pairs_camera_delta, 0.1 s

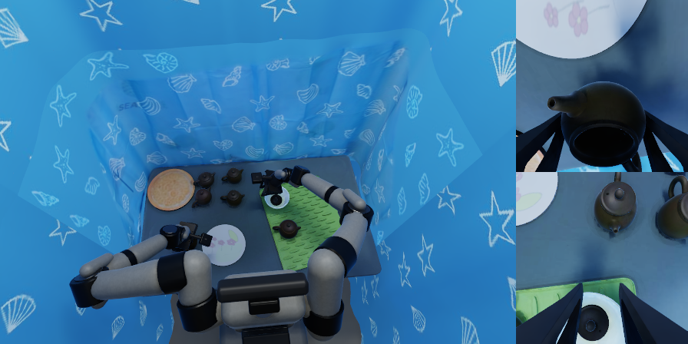R 21 82 1298, -52 49 69, -15 -86 50, 36. L -288 288 1222, -3 50 86, -21 84 -50, 73. Camera 1268, -2 -51 -86

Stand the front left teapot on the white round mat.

R: position x=-25 y=+4 z=-1 rotation rx=-0.6 ry=-1.9 rz=+3.7 grip=+1 | L: position x=+44 y=-3 z=+0 rotation rx=-0.5 ry=+1.2 rz=-2.3 grip=-10
